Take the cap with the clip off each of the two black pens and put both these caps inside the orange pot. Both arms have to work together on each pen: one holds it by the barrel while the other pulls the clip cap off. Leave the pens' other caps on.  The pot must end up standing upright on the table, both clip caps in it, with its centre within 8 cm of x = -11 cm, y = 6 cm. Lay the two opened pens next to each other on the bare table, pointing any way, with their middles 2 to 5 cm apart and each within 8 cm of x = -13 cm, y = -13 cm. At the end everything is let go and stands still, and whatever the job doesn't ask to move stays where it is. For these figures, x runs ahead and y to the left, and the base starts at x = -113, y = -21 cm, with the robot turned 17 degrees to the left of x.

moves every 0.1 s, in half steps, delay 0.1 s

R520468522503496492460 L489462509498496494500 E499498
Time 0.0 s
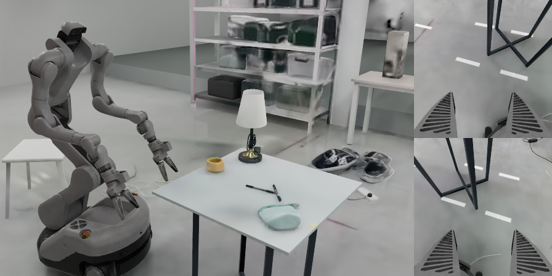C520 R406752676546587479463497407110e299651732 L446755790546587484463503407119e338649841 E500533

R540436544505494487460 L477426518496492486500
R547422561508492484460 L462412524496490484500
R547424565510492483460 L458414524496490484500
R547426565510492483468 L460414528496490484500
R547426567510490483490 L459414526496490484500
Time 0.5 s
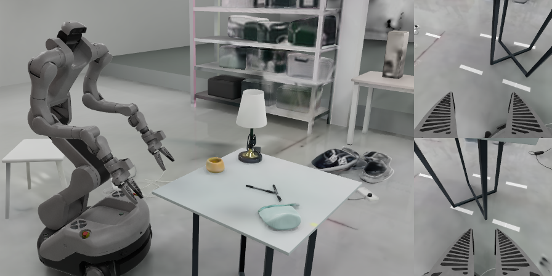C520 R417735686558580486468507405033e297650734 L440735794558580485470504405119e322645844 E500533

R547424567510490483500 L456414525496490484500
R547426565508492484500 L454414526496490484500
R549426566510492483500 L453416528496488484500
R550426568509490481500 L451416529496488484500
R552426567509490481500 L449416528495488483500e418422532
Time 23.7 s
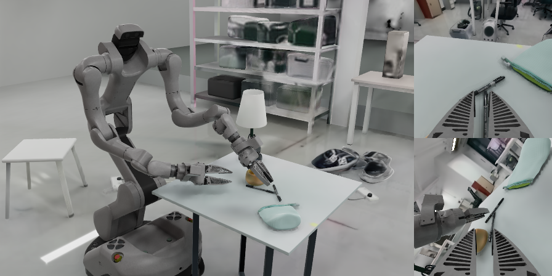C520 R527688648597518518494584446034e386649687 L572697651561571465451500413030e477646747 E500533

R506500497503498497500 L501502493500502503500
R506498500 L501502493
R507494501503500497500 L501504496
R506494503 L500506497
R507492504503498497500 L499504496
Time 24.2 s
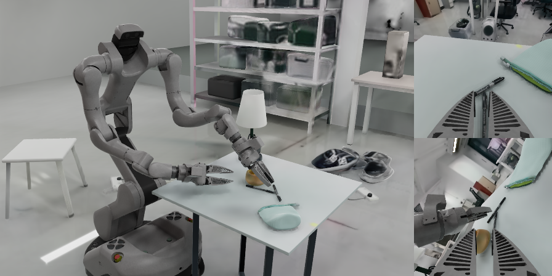C520 R528689648597517519495585448034e387649685 L572698650560572465450500413030e478645746 E500533

R506492503 L500504494
R506494503503500497500 L501502493e514494506
R504496504504500496500 L501502493e517494506
R507494504 L507502501
R507494501503498497500 L504502499
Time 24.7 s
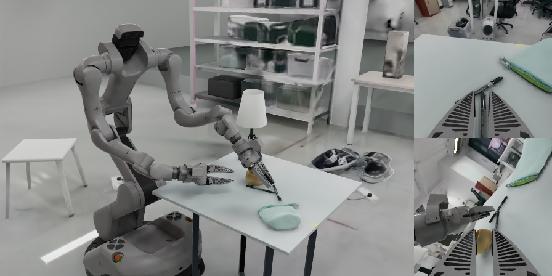C520 R529689649597515520497587451034e388649684 L573698649560572465450500413030e480644747 E500533

R507492501e500500489 L501504496
R507492501503500497500 L500502494
R504498499 L501502496
hold
R503496500 Le510496501
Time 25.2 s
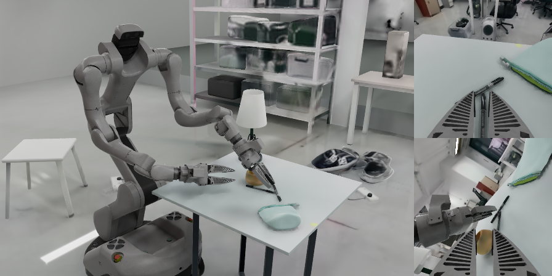C520 R530688650597514521498588452034e388649683 L573699648560572465450500413030e480644746 E500533

R503496500 Le510496501
hold
hold
hold
L497512497504502507500
L497524497507506513500
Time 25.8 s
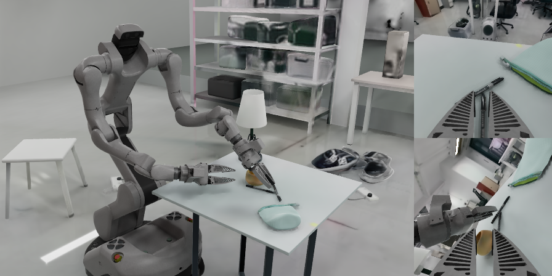C520 R530688650597513520498588452034e388649683 L573701648558574466449499414030e482643746 E500533

L501520499507504510500
L501516499
L500518500
L500518500e510498513
L501516504e510496516
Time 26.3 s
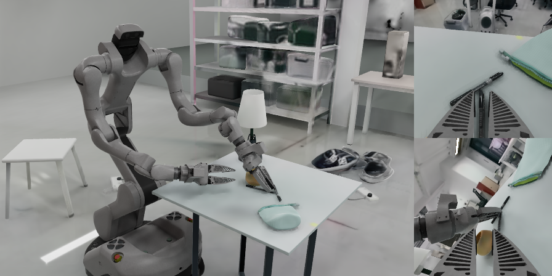C520 R530688650597513520498588452034e388649683 L573704647555576466448499415030e485641744 E500533

L503512508
L500508506
L497506503500500500470
L497504503500500500470
L499504504500500500488
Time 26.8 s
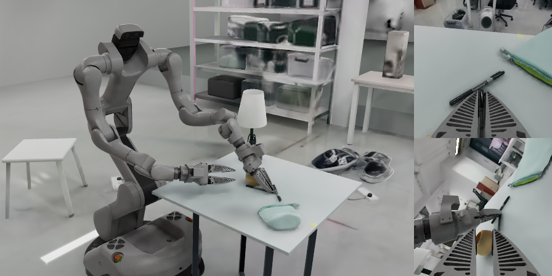C520 R530688650597513520498588452034e388649683 L573706647555576466448500414009e486641746 E500533

L499502501500500500491
L499502501500500500491
L499502501500500500491
L493488501497502500491
L489476500493502501491
L476464499480504500491
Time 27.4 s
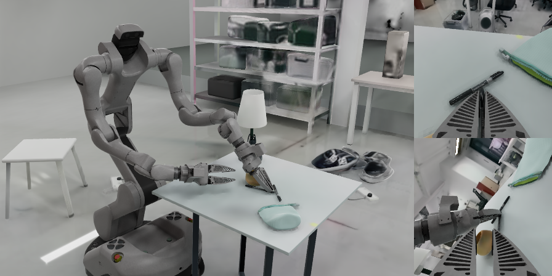C520 R530688650597513520498588452034e388649683 L572703648555575464448498415009e484642750 E500533

L463460497469506500491
L452460503466506500491
L445460505466506500491
L439456502463506500491e444514588
L441456503463506500491
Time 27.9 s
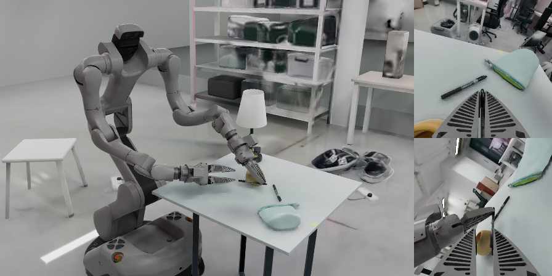C520 R530688650597513520498588452034e388649683 L560692645552561440443472423009e474647765 E500533

L446454506466506500491
L448450505466506500491
L469470503480502500491
L489494506
hold
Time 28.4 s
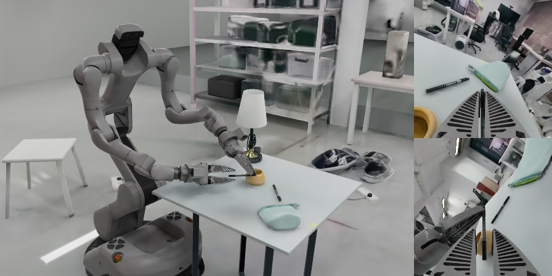C520 R530688650597513520498588452034e388649684 L551684646549547427440457432009e464648778 E500533

L501496501
L503496500
L503496500
L501496499
hold
R503500500496502499500
R506500503492506500500
R516506507490506501500
R521508510493506501500
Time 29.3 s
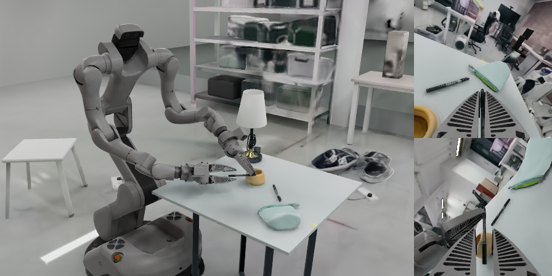C520 R532687650598513517497586448034e389648685 L551684646550547427441457432009e464648778 E500533

R527508507493506501500
R525506506494504500500
R521504504
R521502501e506500489
R518502501e501502487
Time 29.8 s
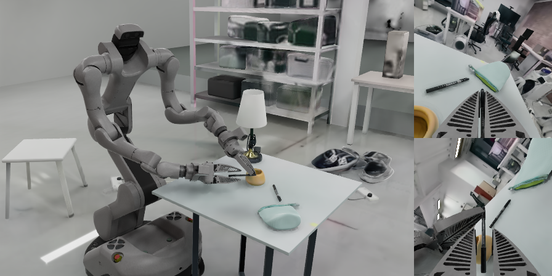C520 R538688652598514514496584446034e391648687 L551683646550547427441457432009e464648778 E500533

R508504494
R503500494499502501466
R501498499500502500466
R501498501500500500483
R497502503500500500493
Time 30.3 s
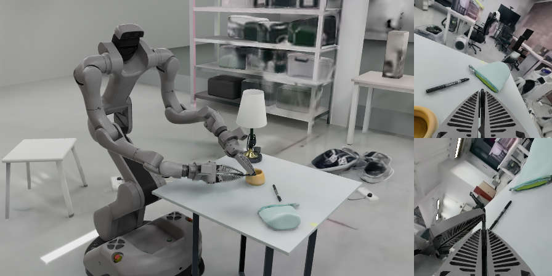C520 R540688651598515513495584445007e391648686 L551683646550547427441457432009e464648778 E500533

R497502503500500500493
R497502503500500500493
R490506507 L507498496
R485508513 L514496491
R480510517 L520494489
R480510514 L518494487
R483510509e479506496 L513494496
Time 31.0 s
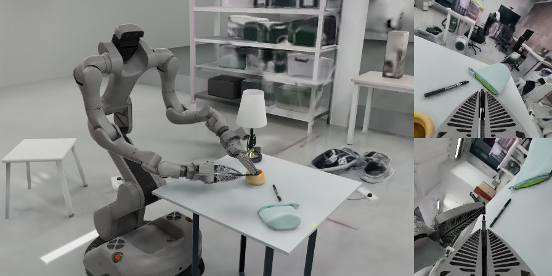C520 R537690653598515513495584446007e389648687 L554682644550546427441457432009e466648777 E500533

R487506499e483506492 L511498506
R489510486489496506493 L509502511507506496491
R491508483480492511493 L507500513513514493491
R496508482472490517493 L506500517518522490491
R498504479469488517493 L506498517523526486491
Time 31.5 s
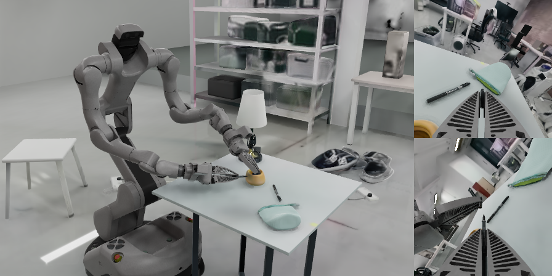C520 R534692652596523516492577437007e386649683 L556682646545550426433464435009e473645778 E500533

R500502477470488516493 L507500521525528483491
R500504472470488516493 L507500524525528483491
R501504470469488517493 L510500530525526483491
R503502466468490516493 L509502531525526483491
R504502465468490516493 L509502531527528481491
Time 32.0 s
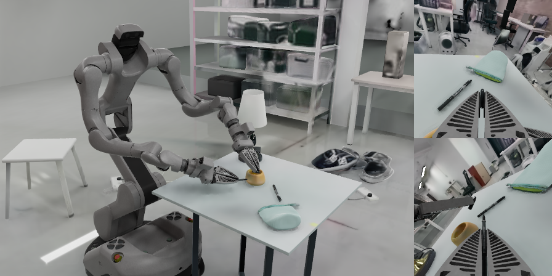C520 R534694648590540518490558419007e387649674 L556681650534559427416485448009e489634784 E500533

R504504465469488517493 L509502534527528481491
R505502463470488516493 L512502537525526480491
R507502459470490516493 L512504537524526481491
R504504459468490516493 L510504538525526483491
R505502460468490516493 L514500537527526481491
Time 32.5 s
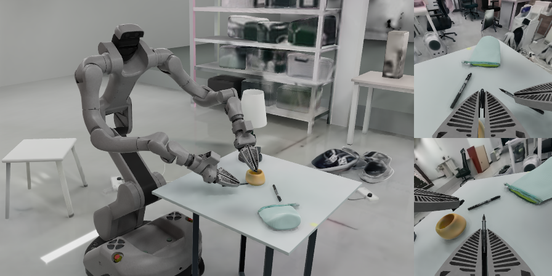C520 R535696642581557515493535406007e392647664 L555683657526570433405506470009e502619789 E500533

R505502460469490517493 L514500537525526480491
R507504459470490516493 L514498537524526481491
R504506459469490514493 L512498534524526481491
R503506460468490516493 L514494531524526481491
R503506463475492514493 L514492528523528480491e530430493
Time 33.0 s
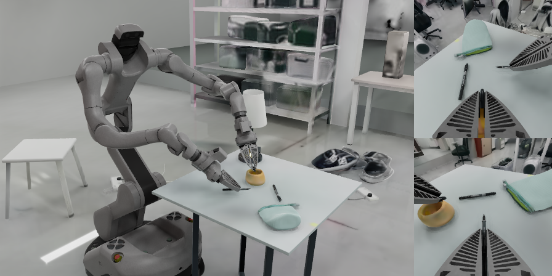C520 R535700637571570507500509400007e397643656 L555686666521580444403523497009e511602788 E500533

R505506463479494510493 L517490528523528480491
R503510469487498504493 L516488527521526481491
R501512476 L517486523521526481491
R503512483 L513490515517522483491
R503512489 L514486508513516487491
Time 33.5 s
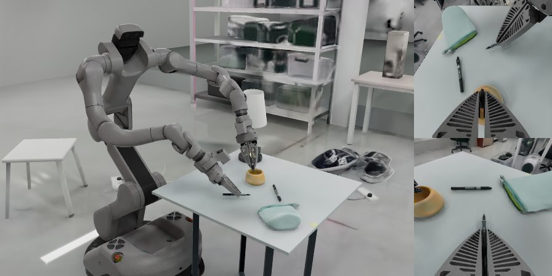C520 R535704632567574502502501400007e400640653 L555686672521587456409534525009e517591786 E500533

R501510493 L509492508513514490491
R503508494 L509492508511514489491
R501508496 L509492506510514490491e501500496
R500506497 L507496507508512491491e500504497
R501502499500500500515 L501502507504506499491
